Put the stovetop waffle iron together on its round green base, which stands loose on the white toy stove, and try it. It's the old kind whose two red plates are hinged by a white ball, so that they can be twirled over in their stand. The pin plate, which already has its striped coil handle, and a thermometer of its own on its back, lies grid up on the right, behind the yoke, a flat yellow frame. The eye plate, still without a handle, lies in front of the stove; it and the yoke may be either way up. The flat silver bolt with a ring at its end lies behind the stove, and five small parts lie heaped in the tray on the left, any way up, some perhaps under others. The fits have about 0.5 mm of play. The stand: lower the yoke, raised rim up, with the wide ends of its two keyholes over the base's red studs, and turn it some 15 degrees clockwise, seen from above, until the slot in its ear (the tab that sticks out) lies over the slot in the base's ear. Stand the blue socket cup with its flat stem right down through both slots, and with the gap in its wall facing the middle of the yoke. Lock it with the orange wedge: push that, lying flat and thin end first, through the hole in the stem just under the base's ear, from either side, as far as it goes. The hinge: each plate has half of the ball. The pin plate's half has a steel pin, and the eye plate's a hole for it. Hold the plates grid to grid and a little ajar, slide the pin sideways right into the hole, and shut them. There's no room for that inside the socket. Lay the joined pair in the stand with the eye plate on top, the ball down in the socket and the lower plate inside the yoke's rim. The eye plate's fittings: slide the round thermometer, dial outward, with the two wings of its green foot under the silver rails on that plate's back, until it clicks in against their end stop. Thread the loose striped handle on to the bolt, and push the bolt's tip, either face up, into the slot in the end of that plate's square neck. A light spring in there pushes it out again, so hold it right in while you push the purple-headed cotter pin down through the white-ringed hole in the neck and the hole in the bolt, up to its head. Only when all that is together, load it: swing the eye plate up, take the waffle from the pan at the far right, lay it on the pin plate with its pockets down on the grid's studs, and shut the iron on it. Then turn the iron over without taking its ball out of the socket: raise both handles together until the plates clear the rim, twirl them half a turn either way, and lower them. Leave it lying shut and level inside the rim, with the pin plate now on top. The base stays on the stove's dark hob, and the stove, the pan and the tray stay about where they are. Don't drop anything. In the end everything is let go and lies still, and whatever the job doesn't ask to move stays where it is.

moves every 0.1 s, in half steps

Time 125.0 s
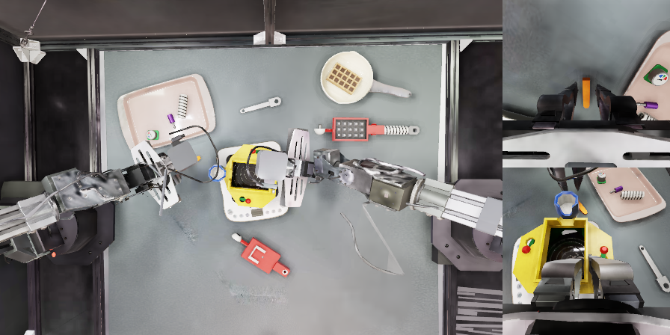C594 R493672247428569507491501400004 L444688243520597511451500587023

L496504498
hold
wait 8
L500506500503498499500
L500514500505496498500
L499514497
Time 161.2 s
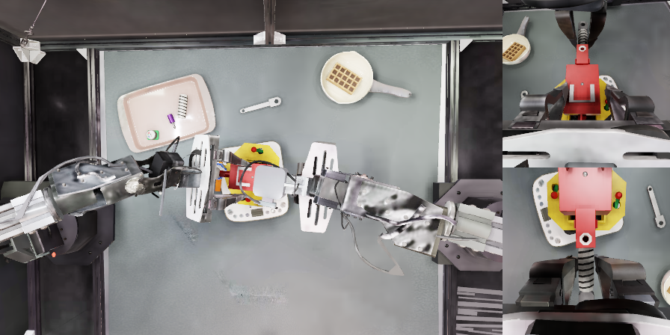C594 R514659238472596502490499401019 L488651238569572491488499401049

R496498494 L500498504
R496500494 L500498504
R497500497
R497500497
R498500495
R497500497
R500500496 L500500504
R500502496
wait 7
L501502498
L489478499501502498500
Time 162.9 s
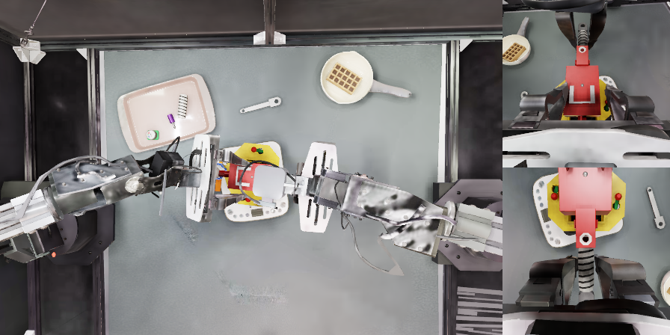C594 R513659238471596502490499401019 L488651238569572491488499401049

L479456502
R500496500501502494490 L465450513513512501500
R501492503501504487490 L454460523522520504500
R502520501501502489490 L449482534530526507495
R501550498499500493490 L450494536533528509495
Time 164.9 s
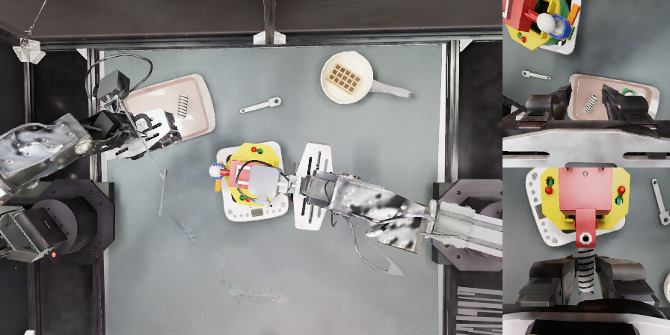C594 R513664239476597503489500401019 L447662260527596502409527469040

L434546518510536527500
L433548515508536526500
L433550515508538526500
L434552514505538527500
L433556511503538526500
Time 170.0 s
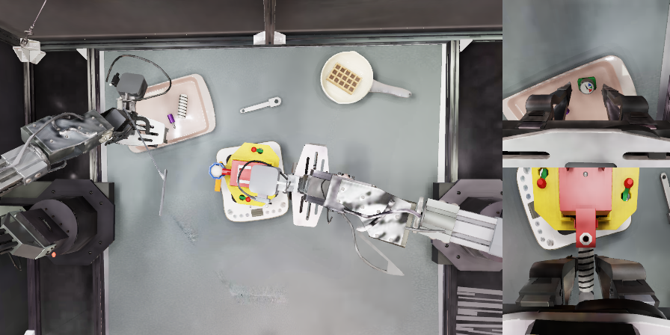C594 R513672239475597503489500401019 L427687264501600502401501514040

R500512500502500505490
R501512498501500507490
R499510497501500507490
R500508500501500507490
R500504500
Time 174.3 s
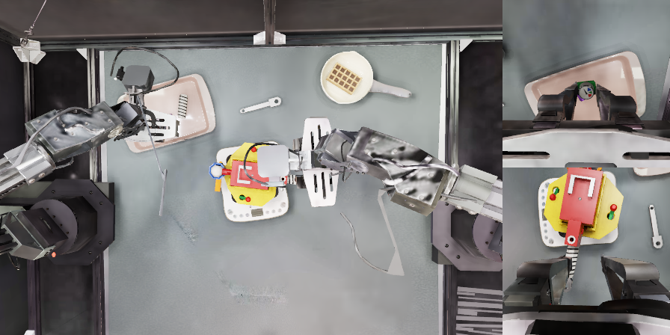C594 R512661246464592488510491401036 L437678265500600501400500504022

R477500540490484517500 L581444506502490496490
R485498528492492512500 L557462506502494496490
R483502532493492515500 L557462500502494496490
R478508538493488519500 L564458499501490498490
R474510552494488522500 L580452493501490498490
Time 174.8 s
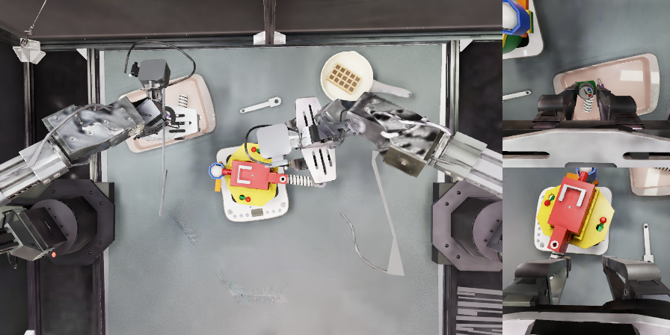C594 R508662254456587479524489404037 L450670265500600501400500496022

R482504540495494515500 L558464494
R483512543497496516500 L557462491502494496490
R479518550499492522500 L564458490502490496490
R477524564499492526500 L578450483502490496490
R485512551498498519500 L557462487
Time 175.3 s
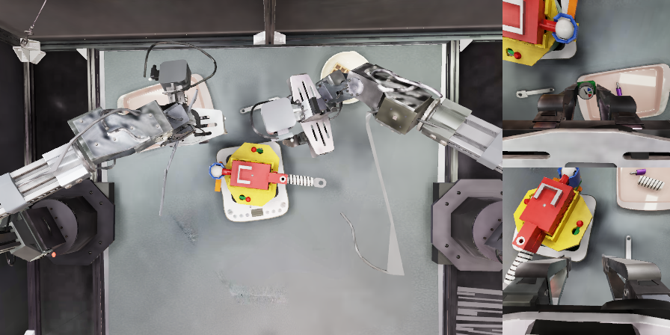C594 R504667264446580474533492406037 L462664262500600501401500489022

R488518550499502517500 L555462481501494498490
R485526552502498519500 L563458478501490498490
R483536565503498521500 L573452470501490498490
R492520551501502516500 L555464477502496496490
R496528547501504512500 L553464472502494496490
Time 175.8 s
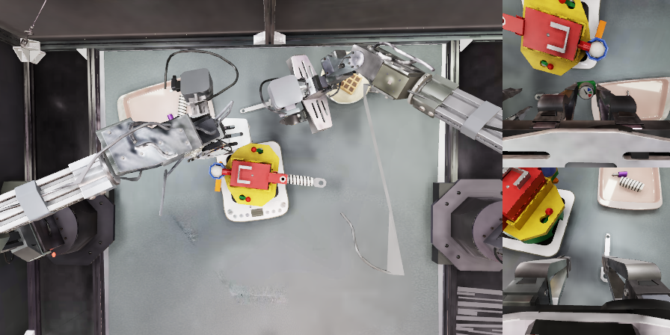C594 R502675275438574475536498407037 L473659257499600500402500483022

R494536546505502513500 L559460468502490496490
R494548550505502513500 L570456458502490496490
R497530540502506510500 L551464466502496496490
R499526526499506506500 L547468465502494496490
R496528514 L554468459501488498490
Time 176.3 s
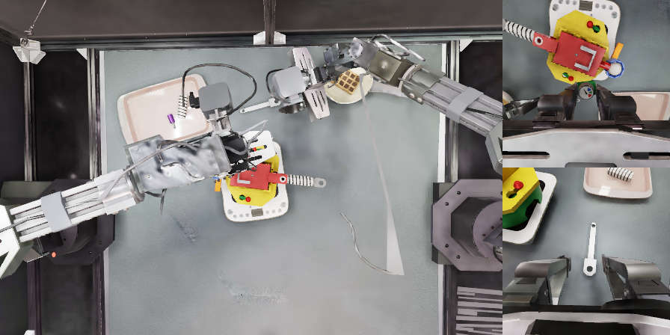C594 R502684282433571477535503407037 L484654250499600501403499474022

R496534509 L559468448501488498490
R496522505 L546472457502494496490
R497506505 L537490468502496496490
R499496506 L530504474501496498490
R499494506 L529506476501496498490
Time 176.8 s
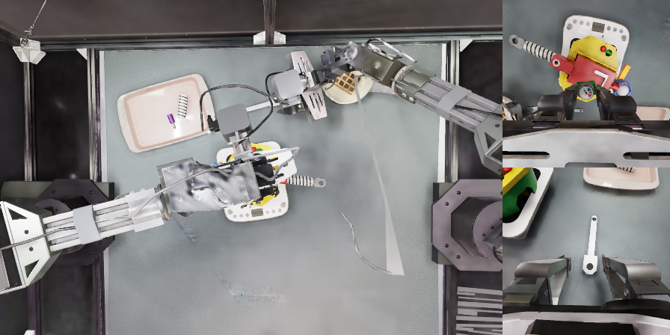C594 R501689282433571477536503407037 L491655242497600500405497468022

R499494506 L523498480
R499492506 L516500490
R499490506 L511500496
R498492504 L507504499
R498494504 L503508497
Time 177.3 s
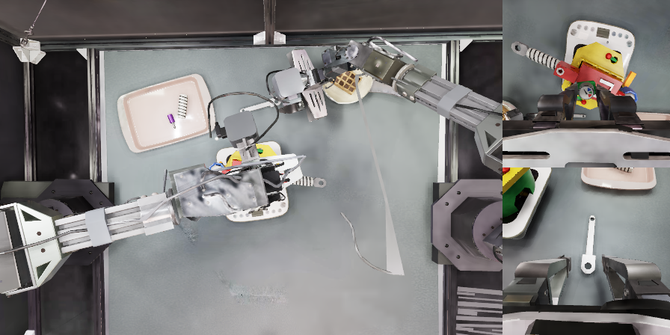C594 R501688283433570477535503406037 L494658240498600501405498468022

R498494499 L502508496
R500496500 L501508498
L501506498
L501502498
L502496496
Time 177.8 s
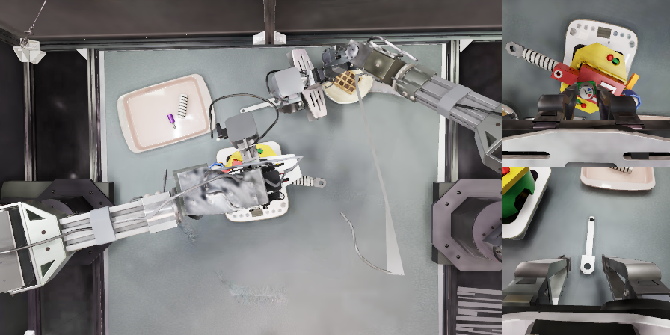C594 R501688283433570477535503406037 L494661240498600501405498468022

L501494498
L502490496
L501490498
L501490498
L502490496
L501492498
L501492498
L502492501
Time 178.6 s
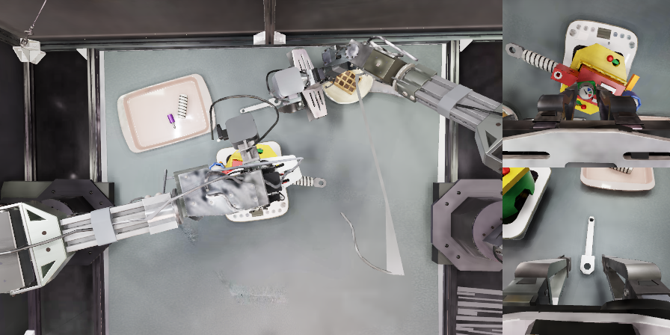C594 R501688283432570477535503406037 L494662240498600501405498468022

L502492501
L502492501
L502492501
L502496501
hold
hold
L502496501
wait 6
L502482501501508498490
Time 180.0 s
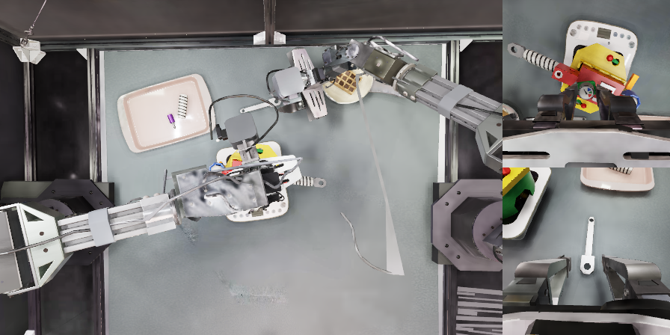C594 R501688283432570478534503406037 L494660240499600501405499469022

L500462500501516498490
L500456500501530498490
L500458500501538498490
L502468501501542498490
L503474499501542498490
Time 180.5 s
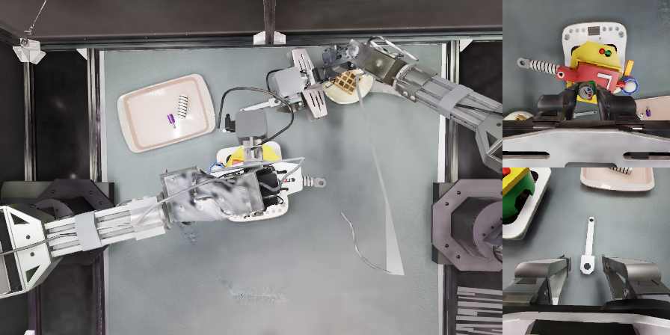C594 R501688283432570477534503406037 L494653240500600501400500494022

L503478499502542501490
L503480499502542501490
L502484501502544501490
L501488498502544501490
L503490499502544501490
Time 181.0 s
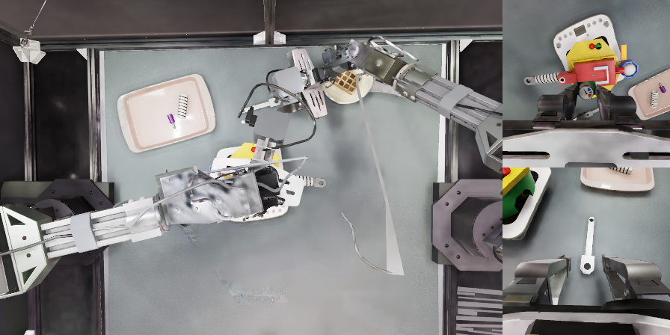C594 R501688283432570477535503406037 L494649240499600502404499528022

L503492497502544501490
L503498499500544500490
L503504497500544500490
L504522500500534500490
L503538499499522502490
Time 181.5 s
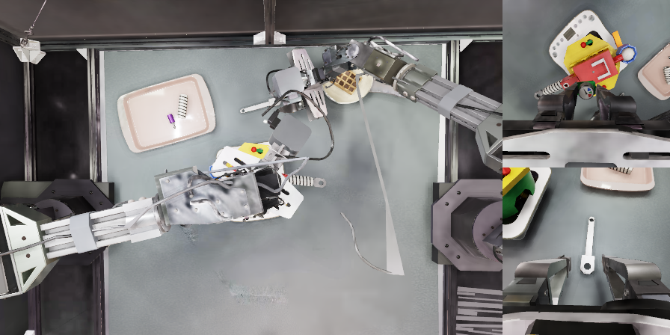C594 R501688283432570477535503406037 L495649240501600503417499556022

L501542498500514504490
L496546498499508506490
L496546498500504504490
L496544498
L497542497
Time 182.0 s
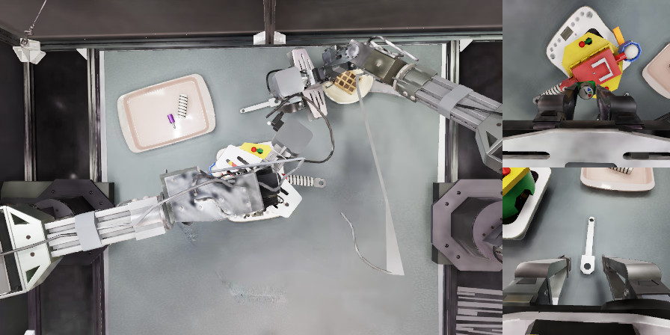C594 R501688283432570477535503406037 L495654240501600503420499559022

L497542497
L497542497497502505490
L497540497497502505490
L497534497
L495530497
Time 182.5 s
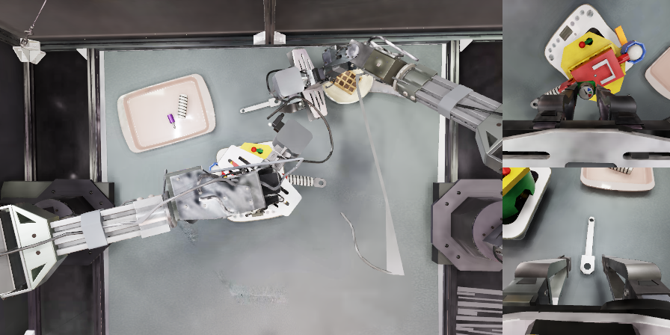C594 R501688283432570477535503406037 L495657240501600503420499560022

L495528497
L495524497
L496522498
L496522498
L496518498
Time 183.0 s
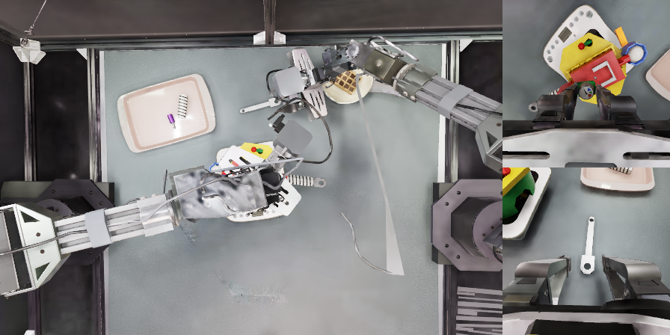C594 R501688283432570477535503406037 L495659240500600502420498560022

L496510498
L498506499
hold
hold
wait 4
L500506500500498500490
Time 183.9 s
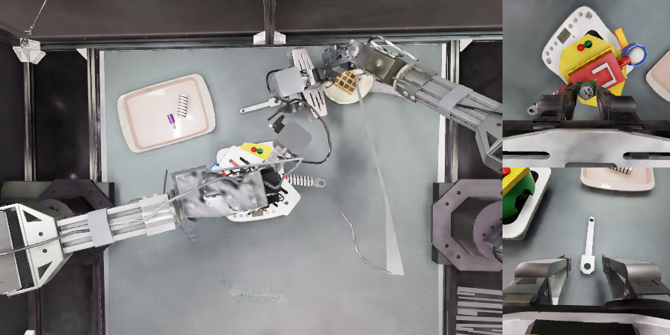C594 R501688283432570477535503406037 L494660240499600502420498560022

L500512500503496499490
L500514500
L500516500
L501516498501496498490
L501512498
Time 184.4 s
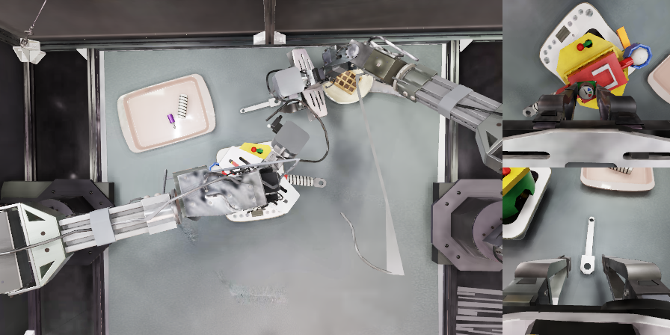C594 R501688283432570477535503406037 L494663240500600503419498559022

L501508498
L501508498
L501510498
L501510498
L501508498
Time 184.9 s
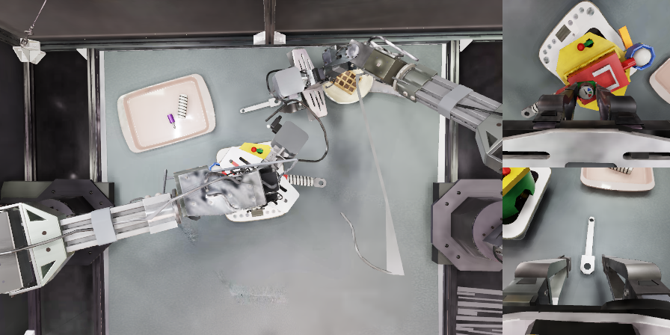C594 R501688283432570477535503406037 L495664240500600503419498558022

L500500500
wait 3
L497500501
L496498500500498500490
L494500499500496500490
L492500498500494500490
L492496498
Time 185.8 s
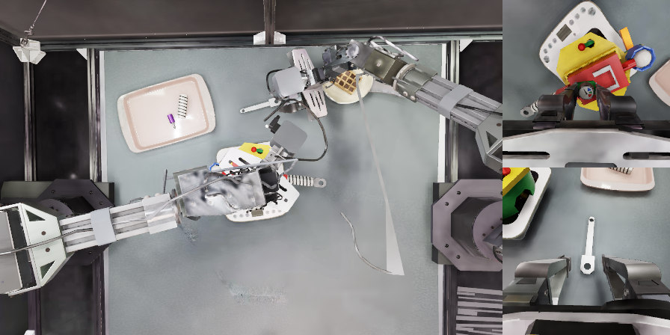C594 R501688283432570477535503406037 L494664240500600503417499556022

L492496498501496498490
L491494500501490498490
L493494501501488498490
L493494501500482500490
L494494504500476500490
